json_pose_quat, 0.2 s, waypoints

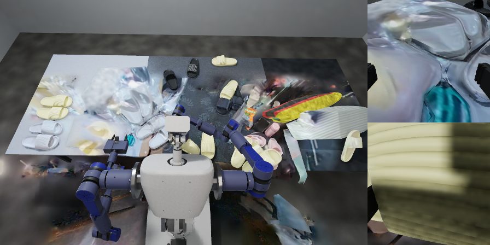R 362 -3 142, -7 -9 -99, -53 -84 11, 67. L 383 437 143, 94 1 -35, 0 -100 -2, 82. Camera -183 -27 1412, 48 0 -88, 1 -100 1
{"right": {"position": [0.362, -0.003, 0.142], "rotation": [0.051, 0.959, -0.278, -0.021], "gripper": 0.067}, "left": {"position": [0.383, 0.437, 0.143], "rotation": [0.010, -0.823, 0.006, -0.568], "gripper": 0.082}}

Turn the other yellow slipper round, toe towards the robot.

{"right": {"position": [0.349, 0.005, 0.143], "rotation": [0.055, 0.994, -0.090, -0.010], "gripper": 0.027}, "left": {"rotation": [0.011, -0.823, 0.006, -0.568]}}
